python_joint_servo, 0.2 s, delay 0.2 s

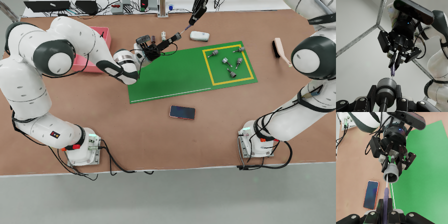R joints 37 12 -10 -85 32 88 -60, 447 -117 435, -34 39 -85, 93 1 -37, 10. L joints -30 29 -11 -126 -142 81 117, 427 -42 360, 15 -83 54, -71 29 64, 32. Camera -174 26 1018, 31 -2 -95, -4 -100 1
right.servo_j([0.645, 0.202, -0.172, -1.492, 0.564, 1.539, -1.052])
right.gripper.move(0.010)
left.servo_j([-0.528, 0.503, -0.193, -2.193, -2.484, 1.420, 2.048])
left.gripper.move(0.032)

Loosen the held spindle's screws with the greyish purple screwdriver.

right.servo_j([0.678, 0.092, -0.155, -1.627, 0.486, 1.673, -1.161])
right.gripper.move(0.000)
left.servo_j([-0.501, 0.544, -0.225, -2.149, -2.427, 1.405, 1.760])
left.gripper.move(0.000)
